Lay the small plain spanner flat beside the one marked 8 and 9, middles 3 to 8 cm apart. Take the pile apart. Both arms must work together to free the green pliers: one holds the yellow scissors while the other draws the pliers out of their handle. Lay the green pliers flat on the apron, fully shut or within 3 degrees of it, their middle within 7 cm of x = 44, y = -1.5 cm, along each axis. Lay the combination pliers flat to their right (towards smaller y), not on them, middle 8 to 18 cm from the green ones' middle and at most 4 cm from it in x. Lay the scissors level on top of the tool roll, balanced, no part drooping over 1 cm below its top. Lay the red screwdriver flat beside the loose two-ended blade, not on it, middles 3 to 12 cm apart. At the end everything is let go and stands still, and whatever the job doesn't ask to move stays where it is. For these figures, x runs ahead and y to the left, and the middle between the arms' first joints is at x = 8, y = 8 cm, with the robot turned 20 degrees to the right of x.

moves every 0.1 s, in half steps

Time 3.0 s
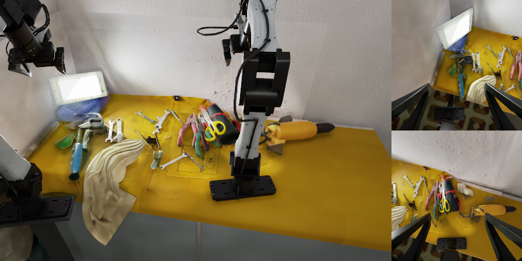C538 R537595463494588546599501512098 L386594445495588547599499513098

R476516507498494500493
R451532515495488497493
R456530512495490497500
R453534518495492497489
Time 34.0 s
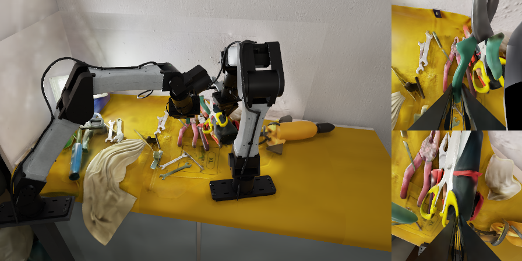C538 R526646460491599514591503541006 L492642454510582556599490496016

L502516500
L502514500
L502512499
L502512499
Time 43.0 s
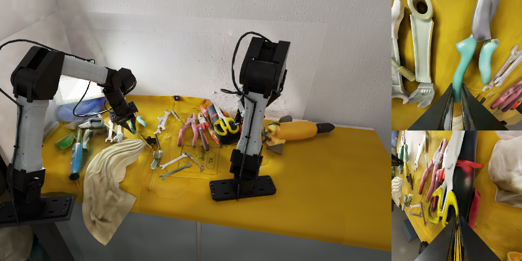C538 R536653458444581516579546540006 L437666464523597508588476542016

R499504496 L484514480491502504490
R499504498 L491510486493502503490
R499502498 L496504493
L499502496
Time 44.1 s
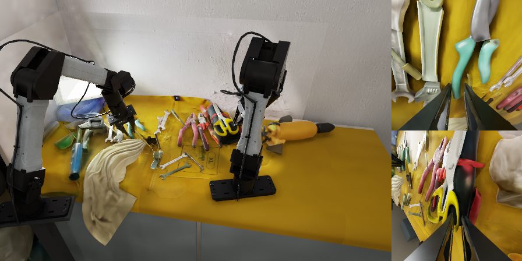C538 R536654458444581516579546542017 L436667462522598504588479542025

L500498502
L500500500
hold
hold
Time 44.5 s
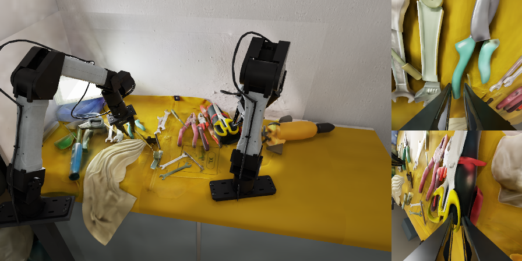C538 R536654458444581515578547541018 L436667462522598504588478542024

R515478499 L497476505499498504506
R528458496 L491454512499498506506
R511452496501506488500 L497452540496496518538
R488456491499510477500 L498464561494496527534
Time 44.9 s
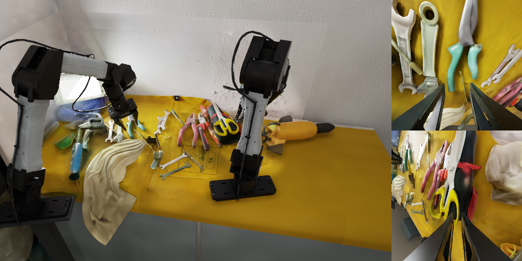C538 R537649458446583516579544542018 L437661467520598505588479542054

R451470489496514466509 L497488567487494538525
R434480491493520459509 L488508553481492545508
R433496495492528455509 L476514515479494536500
R441502505494536454505 L473508485483496527500
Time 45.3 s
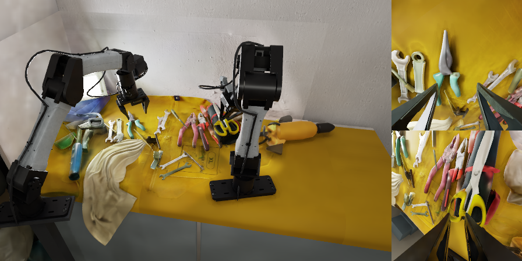C538 R523645455462592512585530543029 L439661481508600504589492544070

R448502510497540450500 L473502465485496519500
R451500515502542449500 L483498476491498512500
R460504523505542454500 L491498488496498509500
R469508536510540459500 L496498493498498508500
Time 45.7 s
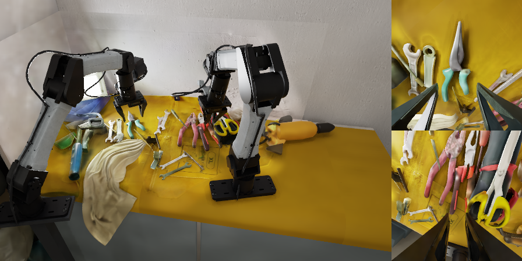C538 R511647453485599509593511535031 L436661477502600498589499545070

R482514535510538467500 L499498496
R492518533512530476500
R496514534514524485500 L500504498
R498510536514518491500 L498504501
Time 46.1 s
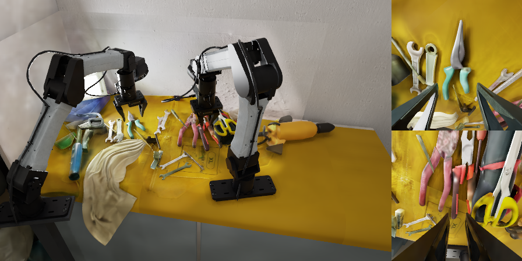C538 R508651454499600508596499526031 L436660477500600498589500545070

R496510534514514493500 L500504502
R493508531514512495500 L500504502
R493508529514510495500
R493510529513508497500
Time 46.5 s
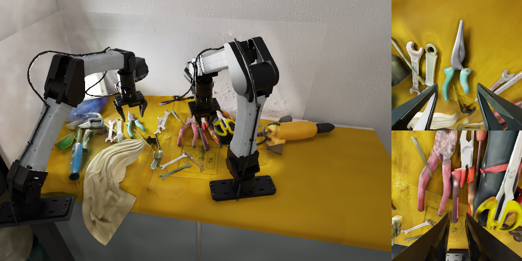C538 R507653455502600509597496524031 L436660477500600498589501545070

R494510527513508497500
R496508524511508496500
R499504520511508496500
R502502519511506498500
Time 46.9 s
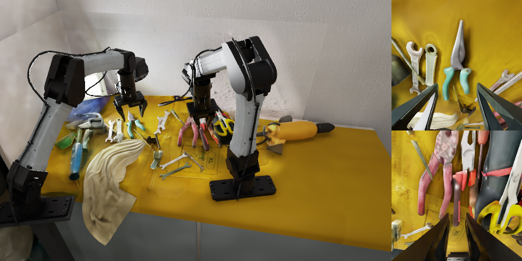C538 R506655457502599510597495523031 L436660477500600498589501545070

R502498519511506498500
R502500517509506498500
R503500515509506498500
R503500513509504498500
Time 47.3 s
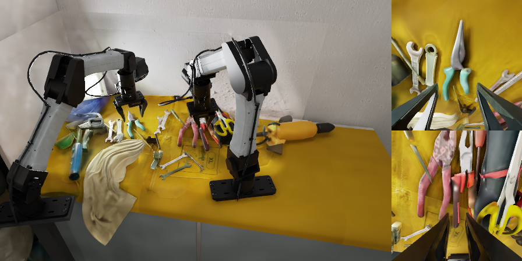C538 R506654458503599512598494521031 L436660477500600498589501545070

R502500509506504499500
R501500504
hold
hold
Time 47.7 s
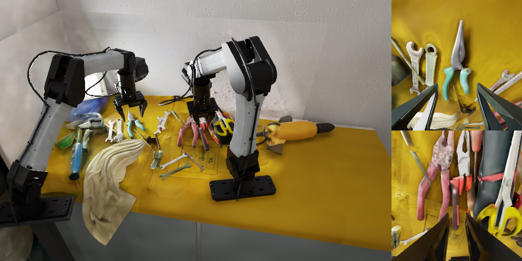C538 R506654459504599515598493520031 L436660477500600498589501545070

hold
hold
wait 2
R502520490499498504490
R502536484500498508490
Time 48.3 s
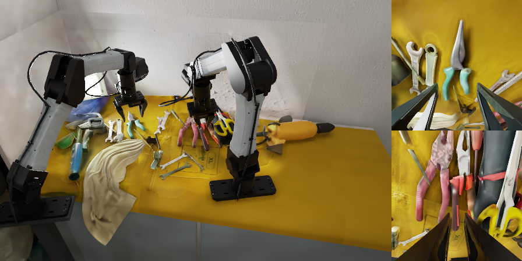C538 R506657458504599514598493520024 L436660477500600498589501545070

R501534486500498508494
R494524499504500511500
R489516512507498514500
R489514512507498512500
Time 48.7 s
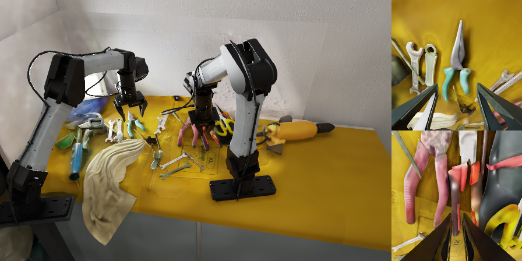C538 R507663455502599513598495520022 L436660477500600498589501545070

R491514510506498510500
R493512513504498507500
R493512513504498507500
R495514511
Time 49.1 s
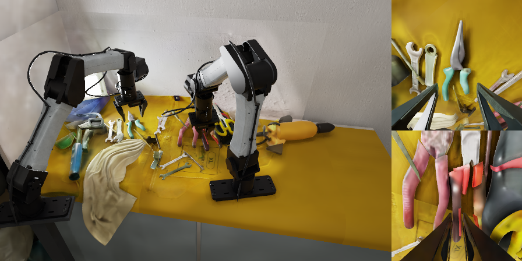C538 R506665456500599515598497520022 L436660477500600498589501545070

R496520507
R496522507
R497520505
R497514505
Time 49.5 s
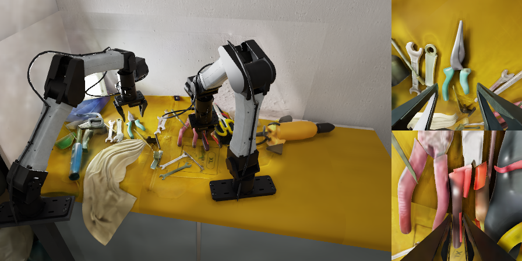C538 R506667456499599516598497520022 L436660477500600498589501545070

R499508504
R499506504
R500506502
R500506500
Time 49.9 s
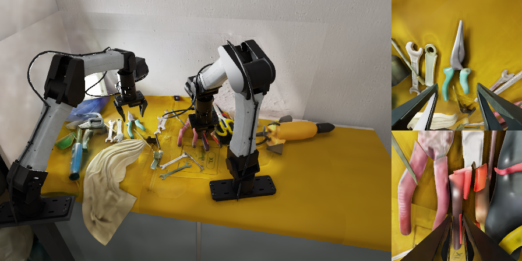C538 R506667457499599516598498520022 L436660477500600498589501545070

R500506500
hold
hold
hold
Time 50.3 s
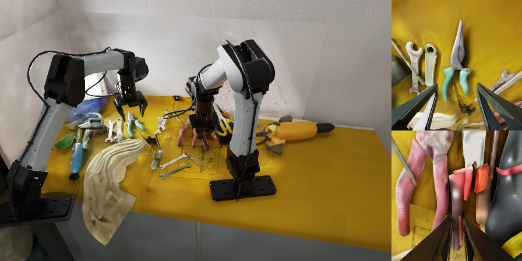C538 R506668457498599515598498521022 L436660477500600498589501545070

hold
hold
R500500500498502500479
R500500500498502500479
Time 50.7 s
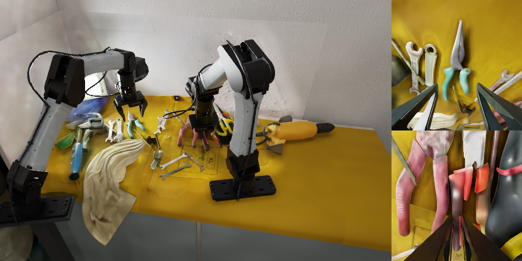C538 R506668457498599515598499521017 L436660477500600498589501545070

R500500500498502500484
R500500500500500500484
R500500500500500500484
R498492500 L494472490
R494484499 L490444483
R488476499 L479424468
R484470498 L469402456
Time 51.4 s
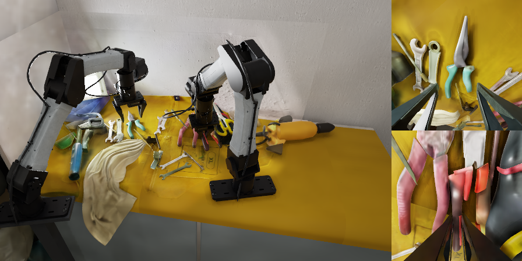C538 R506667456498599514598499520017 L435659475499600496589503545070

R482468500 L467394455505500497500
R470462503 L455396446507500497500
R460456505506498501490 L446412442
R451452507508498502490 L439428434
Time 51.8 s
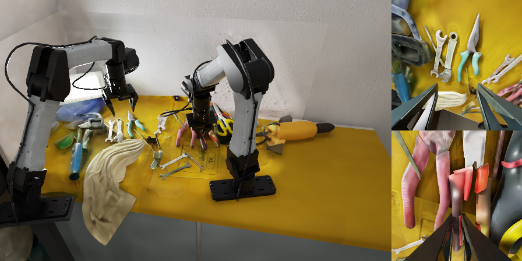C538 R503665454500599511598498521017 L429647467500600497589502546070

R438448518507492504490 L440430439
R431444525505488503490 L442428441
R430444529506484501490 L444428442
R426452536504482501490 L448434443
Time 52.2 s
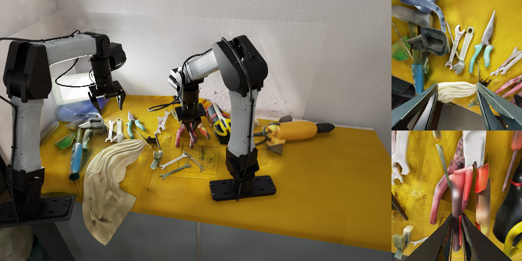C538 R493659458498599512596499528017 L421639458500600498589501546070

R424462542504482501490 L452442443
R427470547502482500490 L457450449
R427476551504480501490 L468462462
R426476554504478501490 L479472475
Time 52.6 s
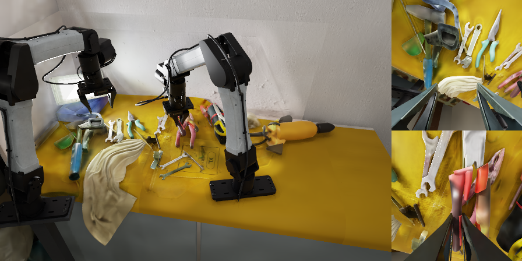C538 R481657465498600510594499535017 L416634453501600499589500546070

R426478553504478501490 L486480482
R424478554504478501490 L489482485
R424478552504478501490 L489482485
R427476551503478503490 L489480487
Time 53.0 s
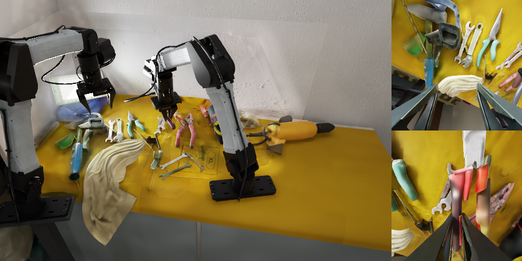C538 R470658474497600509590499544017 L416633452500600498589501545070

R427484547503478503490 L491482488
R433490542504480501490 L494486492
R438494535502484500490 L497494497
R453492524502486500490 L498502500
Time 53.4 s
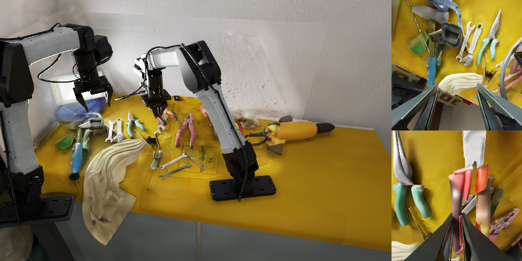C538 R460661482496600508586499550017 L415631451501600499589500545070

R466494515504490501490 L498504501
R475496509504492501490 L500504502
R476496507505494503490
R475496511507496504490
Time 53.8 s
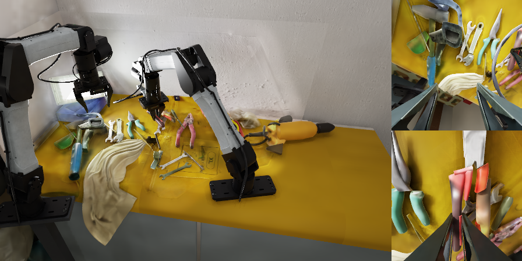C538 R458664483498600506585499552017 L415631451501600499589500545070

R475490511509496504490
R475494509507496504490
R477498509507496504490
R480502508507496504490
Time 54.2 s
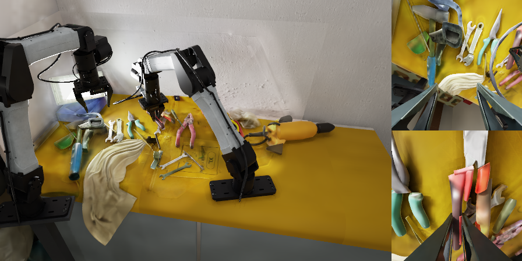C538 R458665483498600506585499552017 L415631451501600499589500545070

R480504508507496504490
R482500506507496504490
R483498504507496504490
R485498505507496504490
R483498504507496504490
R485498505505496503490
R483498504505496503490
R485498505505496503490
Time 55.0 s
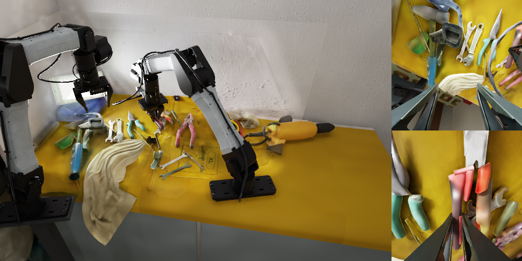C538 R457666483498600507585498553017 L415631451500600499589500545070

R485498505505498503490
R486498505505498505490
R488498506505500505490
R488498506503500505490
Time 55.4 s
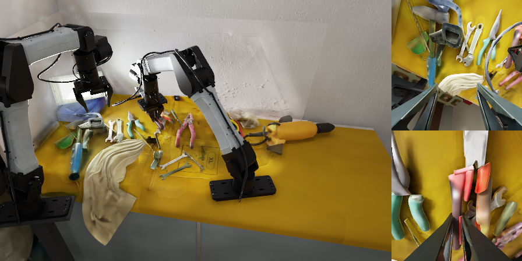C538 R457666483499600508585497553017 L415631451501600499589500545070

R488498506503500505490
R488498506
R488498506
R488498506
R488498506
R490498506
R491498504
R491498504
R491498504
R491498504503500505514
R491498504503500505510
R491498504501500504508
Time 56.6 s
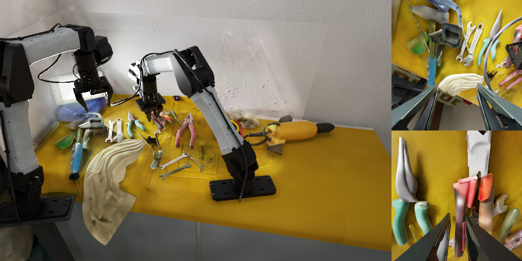C538 R454666485494599512584498554027 L415631451500600499589500545070

R510496492495500497500
R517496488493502494500
R517496488493502494500
R520466484493502494500
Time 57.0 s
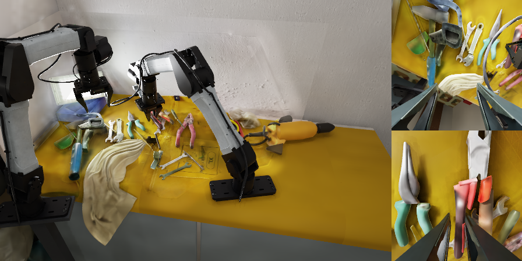C538 R453666485494599512584499554027 L415631451500600499589500545070

R522436485493502494500
R546426486497508493500
R571422494504514491500
R584434493507518487500
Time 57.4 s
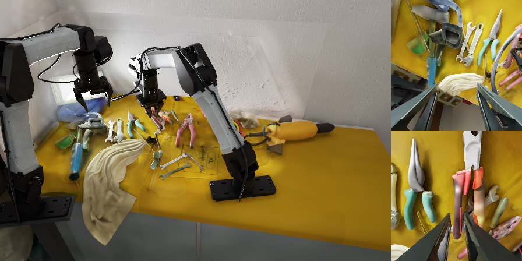C538 R457659483495599510585499553027 L415631451500600499589500545070

R599450499510524484493
R608468503513526480493
R615478502513528478500
R586480510512522484500
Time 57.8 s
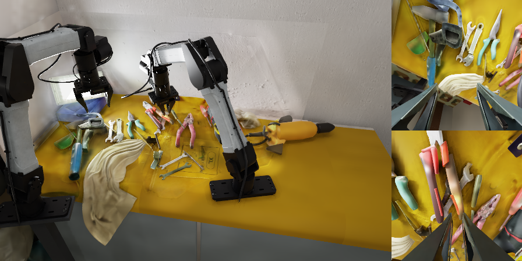C538 R471656480504599511590492543020 L415631451500600499589500545070

R583474515516522485500
R587474516518522486500
R604474510519526482500
R586474512516522485500
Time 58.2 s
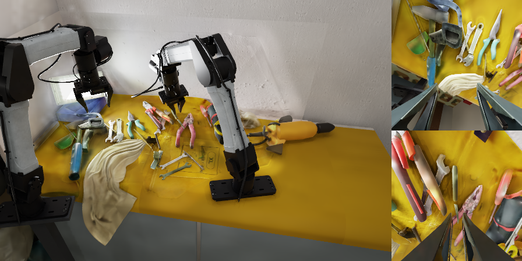C538 R482654481510598515593485534020 L415631451500600499589500545070

R587476516518522484500
R587484514516522483500
R593488507515522481500
R586486510514522483500
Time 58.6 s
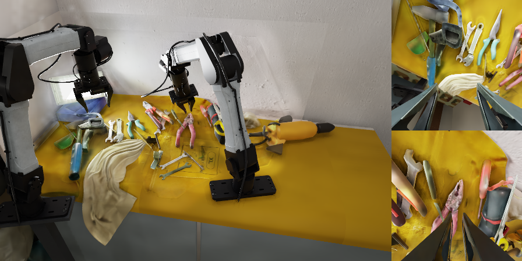C538 R493654482517597517595479525020 L415631451500600499589500545070

R573488513513516487500
R559492512512510491500
R551496512510506492500
R543496510508502492500
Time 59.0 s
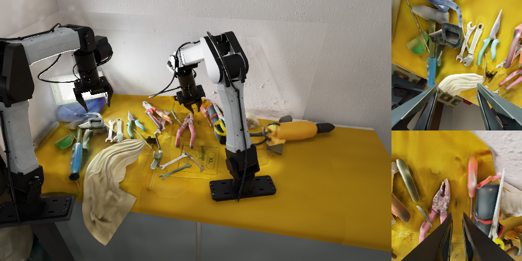C538 R500655482519596519595477519020 L415631451500600499589500545070

R538494511508502492500
R537494509508500494500
R537492507506500493500
R537492507506500493500
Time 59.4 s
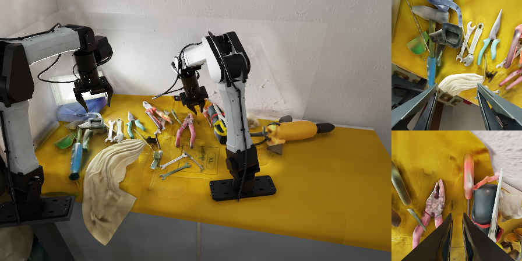C538 R502657483520596519595477519020 L415631451500600499589500545070

R534490506506502493500
R528490502506500493500
R524488504506500493500
R522486503506500493500
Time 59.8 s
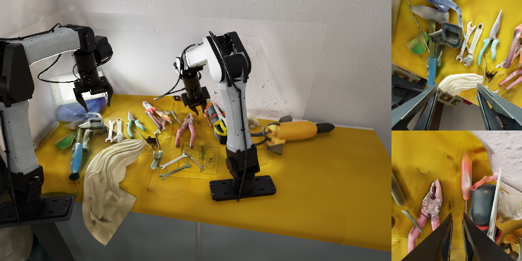C538 R504658484520596520595477520020 L415631451500600499589500545070

R522484503506502493500
R522484501504502493500
R522484501504502493500
R520486501504502493500
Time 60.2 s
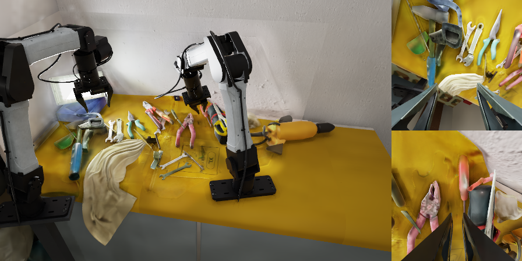C538 R505656484520596521595476519020 L415631451500600499589500545070

R515492499503502495500
R507498497
R503502497
hold
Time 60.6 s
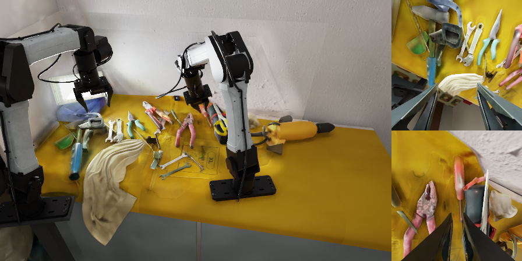C538 R506656484522595523595473518020 L415631451500600499589500545070

hold
hold
R514520495499502496494
R527536492499502494494
R526536494501502494500
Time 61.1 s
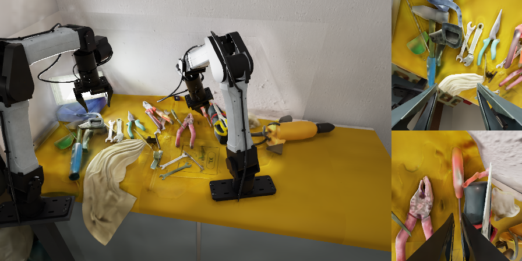C538 R509659482525595520594471518015 L415631451500600499589500545070

R519532507
R510526519506500499500
R505526524506500501500
R504528517
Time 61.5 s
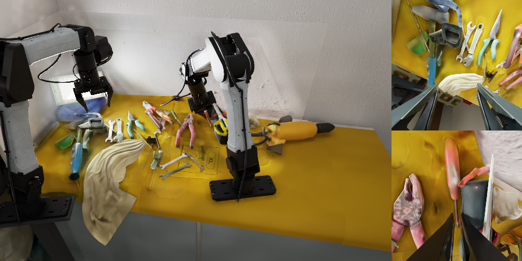C538 R511662483526594522594470516015 L415631451500600499589500545070

R503532513
R504536509
R506540508
R509544506
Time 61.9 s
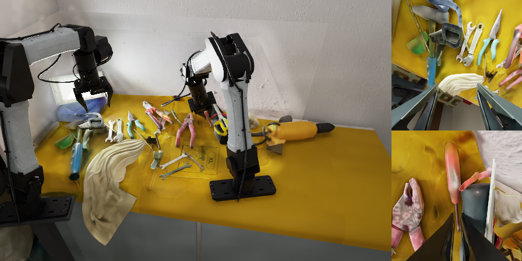C538 R511663484525594524594471516015 L415631451500600499589500545070

R511544507
R511540505
R510534502
R510530500
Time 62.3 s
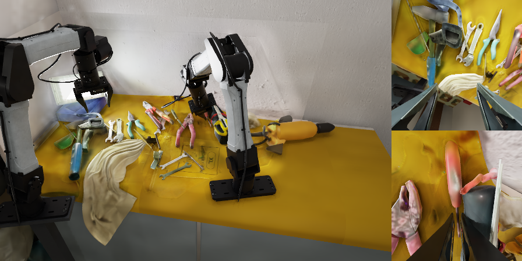C538 R511665485525594524594471516015 L415631451500600499589500545070

R509528498495500497500
R509528498495500497500
R509528498495500497500
R509524498495502497500
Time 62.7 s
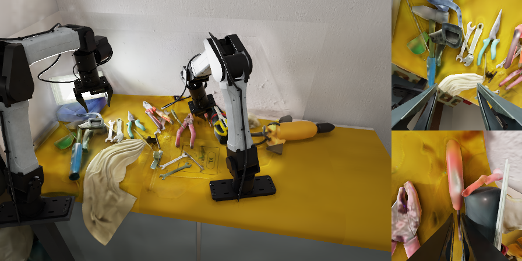C538 R511667485525594524594471517015 L415631451500600499589500545070

R509516496
R510514494
R510514494
R508514494
R508514494
R508514494
R508514494
R508514494
R508514494
R508514494
R508514494
R508514494495502497486
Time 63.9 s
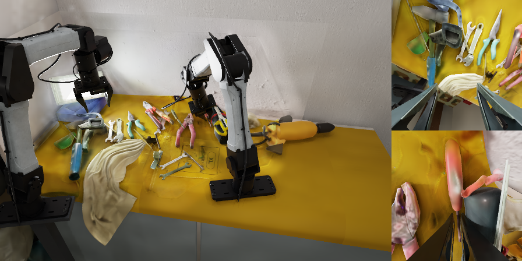C538 R511667486525594524594471516010 L415631451500600499589500545070

R508514494495502497486
R504510493
R504510493
R502510492
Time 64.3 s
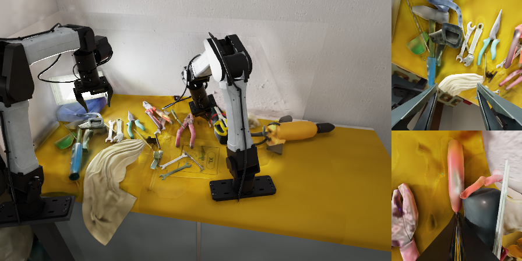C538 R512667486525594524594470516004 L415631451500600499589500545070

R487500485
R471490475
R461464464496500501497
R456438453
R462428434496496507497
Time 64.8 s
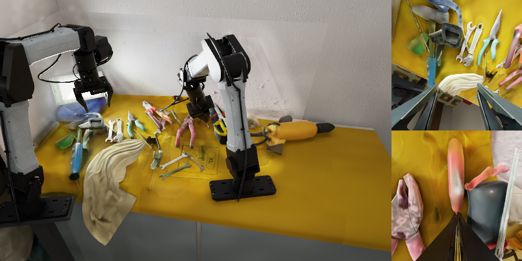C538 R510666482528594521593468517004 L415631451500600499589500545070

R469418421501496513497
R478418417505496515497
R485436414506498518497
R488458413504496517497
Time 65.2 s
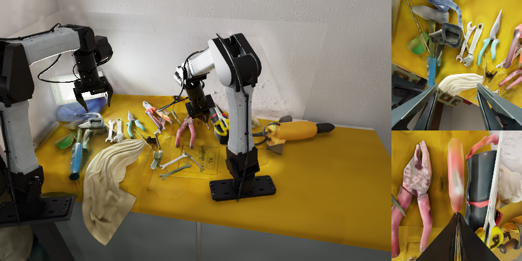C538 R510659468525594521593470520004 L415631451500600499589500545070

R491472407504496517497
R486474439505498515497
R483472443506498518497
R484474439508498518497
